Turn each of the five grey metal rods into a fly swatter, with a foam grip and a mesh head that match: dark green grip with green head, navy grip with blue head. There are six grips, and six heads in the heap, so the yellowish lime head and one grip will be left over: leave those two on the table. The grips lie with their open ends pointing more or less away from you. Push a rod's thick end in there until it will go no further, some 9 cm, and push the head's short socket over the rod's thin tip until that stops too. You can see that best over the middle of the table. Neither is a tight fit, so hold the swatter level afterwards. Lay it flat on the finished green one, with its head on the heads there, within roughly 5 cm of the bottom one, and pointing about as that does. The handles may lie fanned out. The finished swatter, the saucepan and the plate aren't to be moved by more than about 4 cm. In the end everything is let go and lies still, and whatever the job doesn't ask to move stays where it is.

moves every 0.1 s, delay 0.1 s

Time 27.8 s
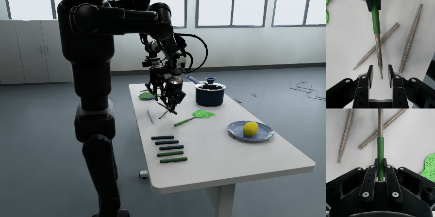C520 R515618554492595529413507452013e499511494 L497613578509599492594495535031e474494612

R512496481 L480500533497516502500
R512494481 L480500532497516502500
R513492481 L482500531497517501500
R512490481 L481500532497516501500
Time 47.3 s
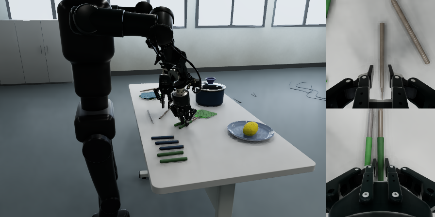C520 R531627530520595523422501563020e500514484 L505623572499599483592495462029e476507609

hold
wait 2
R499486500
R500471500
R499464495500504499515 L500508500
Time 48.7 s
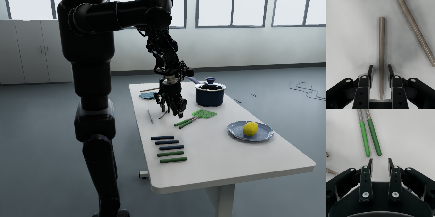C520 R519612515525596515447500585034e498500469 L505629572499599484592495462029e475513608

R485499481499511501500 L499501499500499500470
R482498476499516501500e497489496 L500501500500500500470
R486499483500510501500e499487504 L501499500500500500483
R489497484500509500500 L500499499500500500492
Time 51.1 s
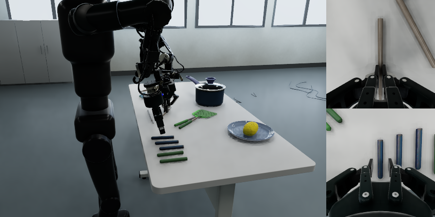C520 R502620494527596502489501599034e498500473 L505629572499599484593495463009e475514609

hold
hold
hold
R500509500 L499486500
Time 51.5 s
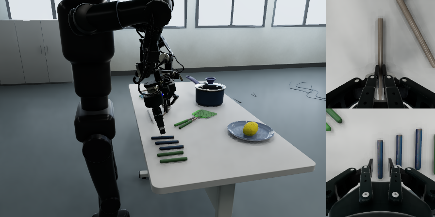C520 R502620494527596502489501599034e498501473 L505629572499599484593495463009e475514610

R500519500 L499472500500499500492
R498519499 L497473503500492499492
R497514499 L493480506500485499492
R498508499 L488490507500482500492
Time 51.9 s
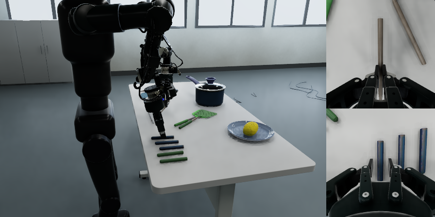C520 R503626494527596502489501599034e499505474 L503620573501599484596495474009e474507615

R498505499 L489496507500482499492
R499503500500500500466 L487500507500482500492
R499502500500500500466 L486501507499483500492
R498501500500500501480 L487501507499483500492
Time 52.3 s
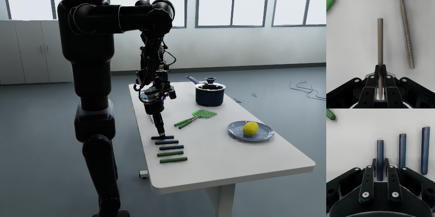C520 R503627494527596502489501599017e499507475 L500619576506599485600494498009e473506621

R499501500500500501489 L486501507500482501492e497498508
R499500500500500500489 L486501506500482500492e498495505
R499500500500500500489 L489500508500483499492
L488500509500483500492
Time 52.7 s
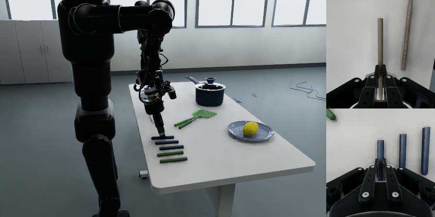C520 R503627494527596502489501599012e499507475 L495619580510599487596494528009e471507626

L487501508500482500492e497500507
L486501506500482500492e499496502
L488500508501483499492
L489499507500483499492
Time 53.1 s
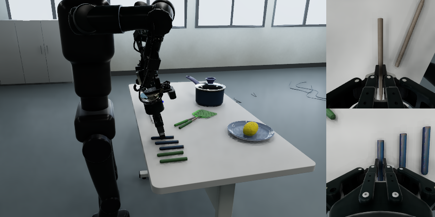C520 R503628494527596502489501599012e499507475 L490620583514599491585493553009e469507629

L488500506499484500492e500495500
L492501504499490501492e504490493
L496499504501493500492
L495499503501492499492
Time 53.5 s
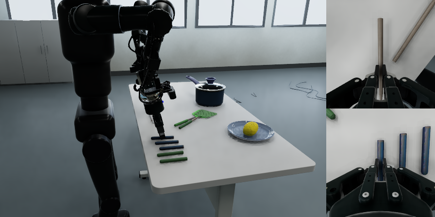C520 R503628494527596502489501599012e499507475 L487620586515599493574494566009e469506629

L493500502500491499492
L493500502500492500492e505491490
L493500503500492500492e506487487
L496499503500493499492
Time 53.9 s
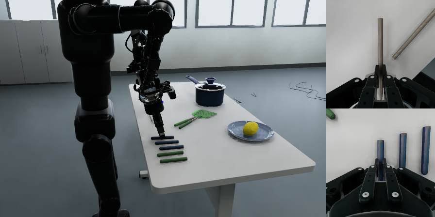C520 R503628494527596502489501599012e499507475 L485620587516599495564493577009e470505628

L496499502500496500492
L498500501e503495493
Le503495493
hold
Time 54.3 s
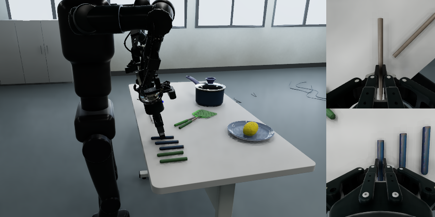C520 R503628494527596502489501599012e499507474 L483620588516599496561493579009e471503626

hold
hold
R500485501500499500490
R500470502500498500490
R507472509501490498490
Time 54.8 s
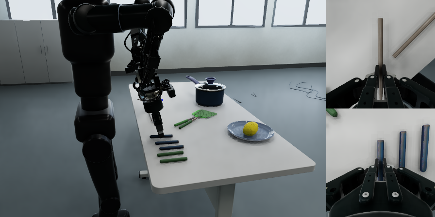C520 R501622495526597502487501599012e499503475 L484620588516599496561493579009e471502625

R510482516500483498490
R509491519500481499490
R510496520500481498490
R510498518500481498490
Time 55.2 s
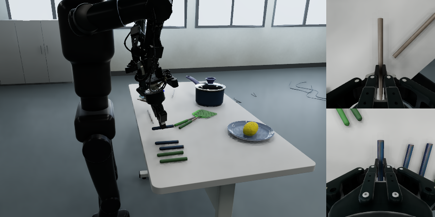C520 R505618502526596509461502592012e498496478 L484620588516599496561493579009e471502625

R508499519500481498490
R509499519500481498490
R508499520500480499490
R509498519499481498490
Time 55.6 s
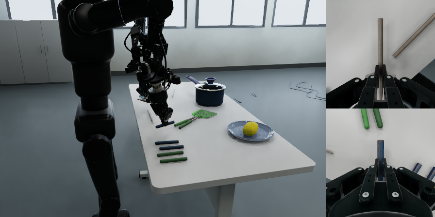C520 R508618510523596516439502579012e498495484 L484620588516599496561493579009e471502625

R509498519499481498490
R508499519500481499490
R509499519500481498490
R509499519500481498490
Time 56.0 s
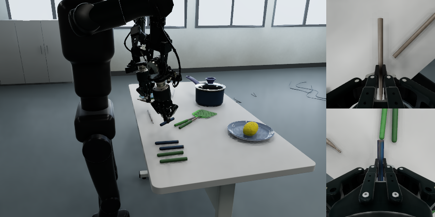C520 R511618518519596521419503559012e498494489 L484620588516599496561493579009e471502625

R508498519500481499490e500502505
R509498519499481498490e500503502
R508499520500482499490
R506500520500481499490
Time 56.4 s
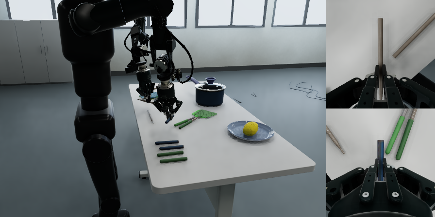C520 R514617527514596525406505533012e497495493 L484620588516599496561493579009e471502625

R507500519500481499490
R507499518500481499490e501506503
R509499518500481498490e502508501
R507499519500482499490
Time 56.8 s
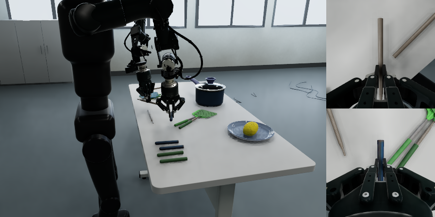C520 R516617536508596528400507504012e497497496 L484620588516599496561493579009e471502625

R507500519500482499490
R505500521500482499490e500511507
R504500519500484499490e501512503
R502500515501490500490
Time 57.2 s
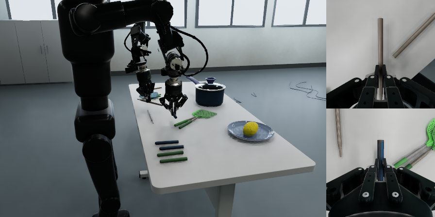C520 R518617546501596528404508475012e497500500 L484620588516599496561493579009e471502625

R499501511500495500490
R497501510
R496501510e502508495
R497501508501499501490e503509491
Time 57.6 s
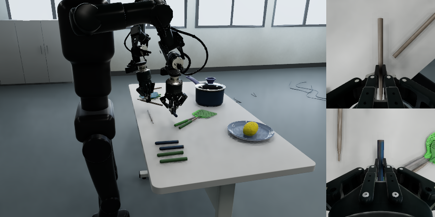C520 R517618550500596527405509469012e497503501 L484620588516599496561493579009e471502625

R497501507
R498500506500499500490
R497500508
R499500506e502507494
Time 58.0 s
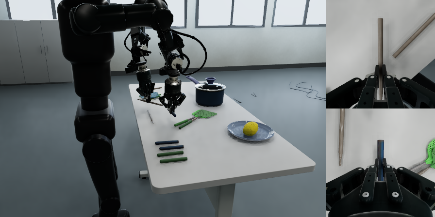C520 R516618552498596528405508469012e498505500 L484620588516599496561493579009e471502625

R500499503e503506491
hold
hold
hold
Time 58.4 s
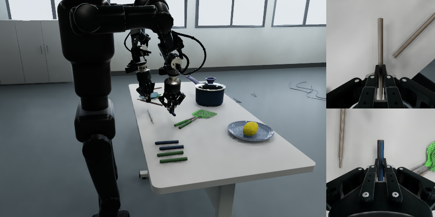C520 R516618553499596528405508469012e498507499 L484620588516599496561493579009e471502624

hold
R493498508 L508498493
R486497516 L516496485
R489497513 L515495482
R496498505 L507497483
Re502507492 L502499486e505498485
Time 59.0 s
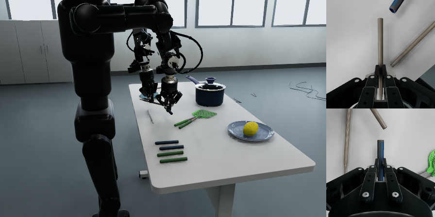C520 R512618557498596528405508469012e498507500 L488619582516599496561493579009e473502621

Re503509490 L501500488e504498486
L501500491
L500500492
L500498493
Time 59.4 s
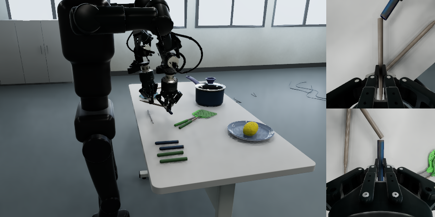C520 R512618557498596528405508469012e498508498 L488619579516599496561493579009e474502617

L499496494
Re502508492 L498501494
Re502509491 L497506492
L496502492
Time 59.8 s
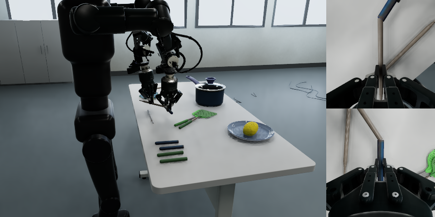C520 R512618557499596528406508468012e498509497 L488619577517599497560492579009e474502615

R501499501 L495496493
R502499502500499499490 L496498495499503500492
R504499501 L500502495498506500492
R505499502500496499490e501507496 L504501498498510501492
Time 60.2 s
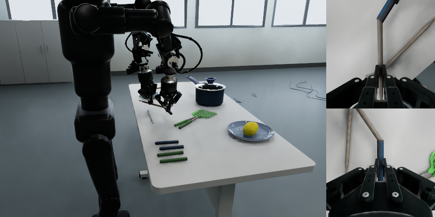C520 R511618556498596527406507468012e499510496 L488619577518598497563491577009e474502615

R505499503500493499490e501507497 L506499501499513501492
R505498505501495499490 L510499503499515500492
R505499504501495499490 L512499502498515501492
R504499504501496500490 L507499500498508501492
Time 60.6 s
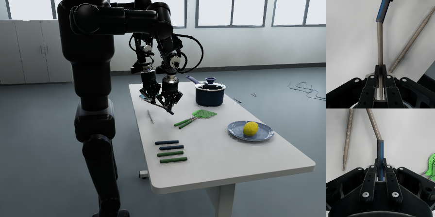C520 R512618557496596527408507460012e499511496 L491619579516599493577492564009e474501616

R504498504501496499490 L507499499499506500492
R502499503501496499490 L508499499499508500492
R502499504500497499490 L508499499499508500492
R502499503500497500490 L507499499499506500492
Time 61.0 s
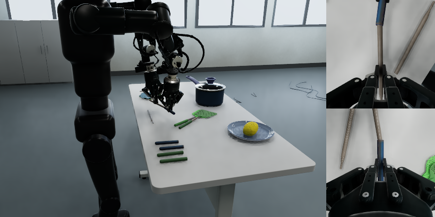C520 R513618557495596527411507456012e498511497 L494619579514599491583493555009e474499616

R502499503 L507499499499505500492
R503499501500498499490 L507499499500505500492
R503500500 L506500500500505500492
R502500499 L504500500
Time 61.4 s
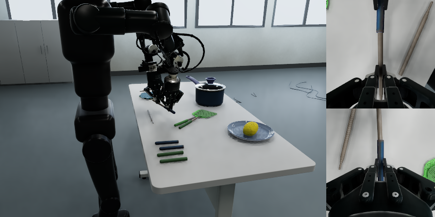C520 R513617559493596528412508453012e498511498 L496619579514598489587493548009e474499616

R502500499
R502500498
R501501499
hold
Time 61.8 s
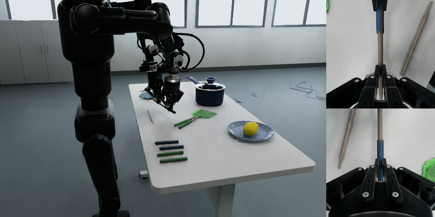C520 R513617559494596527412508452012e498511498 L497619579514598489588493547009e474499616

hold
hold
hold
L505500492
L508500486
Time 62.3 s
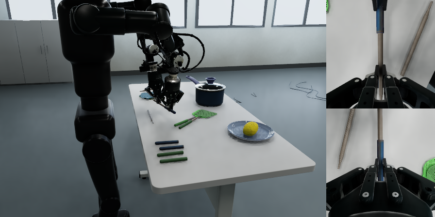C520 R514618559494596527412508453012e498512498 L498619578514598489588493547009e474499615

L508500484
L506500488
L504500489
L504500491
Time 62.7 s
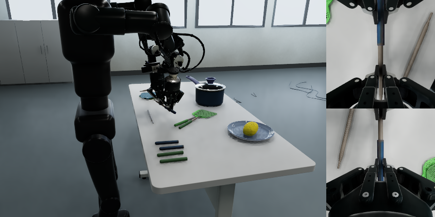C520 R514618559494596527412508453012e498512498 L500618574514598489588493546009e475500611

L503500492
L503500492
L503500492
L503500492
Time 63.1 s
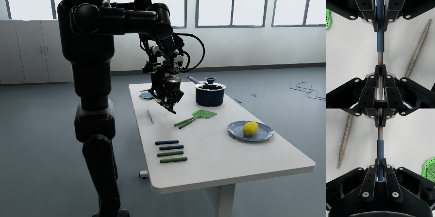C520 R514618559494596527412508453012e498512498 L502618571514598489588493546009e475501609

L502500494500500500518
L501500496500500500518
L500501498500500500514
hold
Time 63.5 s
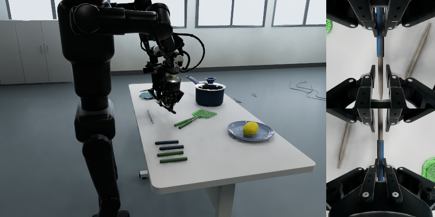C520 R514618559494596527412508453012e498512498 L503618570514598490588492546025e476501608

hold
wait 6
R503500494 L497490506
R506499488 L493480511
R510499482 L491482523498504500500
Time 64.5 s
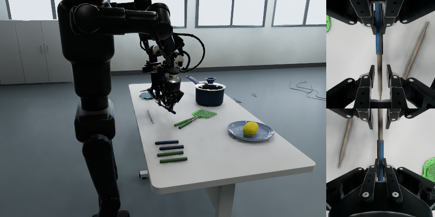C520 R514618557494596527413508452012e498512497 L501616571513599489588493546025e475499610

R512498481 L489490530497509500500
R510498485 L490496528499506501500
R510496486 L490497527499506501500
R510494485 L487499530498510501500
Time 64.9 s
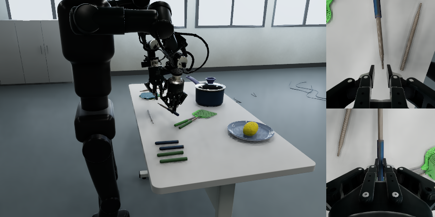C520 R517617550493596527413507452012e499510492 L496613581511598485593495535025e472493619

R513493482 L485499536498510501500
R509495488 L491499523499506501500
R508492489 L491499523499505501500
R508489487 L488499528497509501500
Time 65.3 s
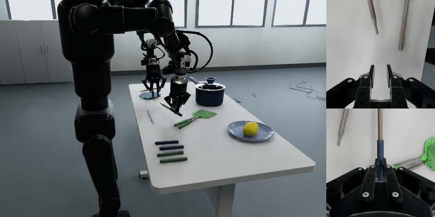C520 R520615545493596527412507452012e500507488 L491613592508598481597497523025e468490627

R511488484 L485499536498510501500
R508492490e499488499 L491499523499506500500
R507490491e499486501 L490499522499506501500
R508486491 L486499528498509501500
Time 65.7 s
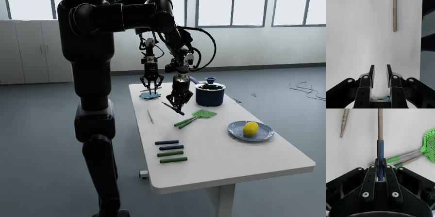C520 R522612541493596527412507453012e500504486 L487613601505597478599498512025e465489632

R509484489 L486500536498509501500
R507490492 L492500523499505501500e489500515
R506492493 L492504521499505501500e491505514
R505491493e498488501 L490506521498507500500
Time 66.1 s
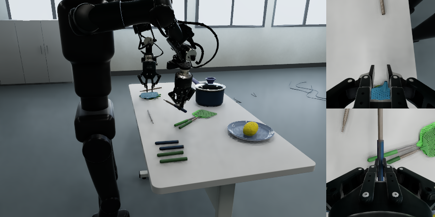C520 R525607537493596527412507452012e499499484 L482613612500597474600499498025e460489638

R506491493e498487503 L489508524499505501500
R506492495 L491506519499504501500
R503494498 L494505514499504501500
R503495497 L496507508
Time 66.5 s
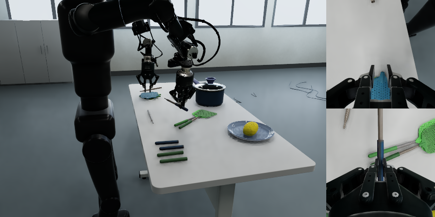C520 R526605535494596527412508452012e498496484 L478616620498596472600500491025e459492641

R503496497 L497509504
R503496497e498493505 L497509502
R503496498e498492507 L498508501
R503496499 L499507501
